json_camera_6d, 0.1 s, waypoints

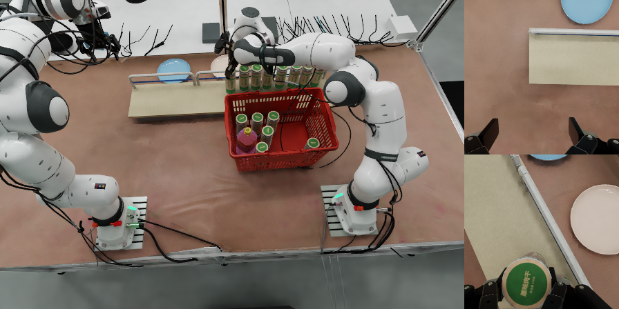R -8 -403 1270, -23 37 90, 43 -80 43, 54. L -518 -390 1055, 3 52 85, 100 -8 2, 89. Camera 1165, -2 -44 -90
{"right": {"position": [-0.008, -0.403, 1.270], "rotation": [-0.875, -0.483, -0.023, 0.428, -0.795, 0.429], "gripper": 0.054}, "left": {"position": [-0.518, -0.390, 1.055], "rotation": [-0.074, -0.852, 0.519, 0.997, -0.077, 0.015], "gripper": 0.089}}

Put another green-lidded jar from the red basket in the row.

{"right": {"position": [0.000, -0.418, 1.291], "rotation": [-0.866, -0.500, -0.024, 0.454, -0.805, 0.382], "gripper": 0.013}, "left": {"position": [-0.518, -0.390, 1.055], "rotation": [-0.074, -0.852, 0.519, 0.997, -0.077, 0.015], "gripper": 0.089}}
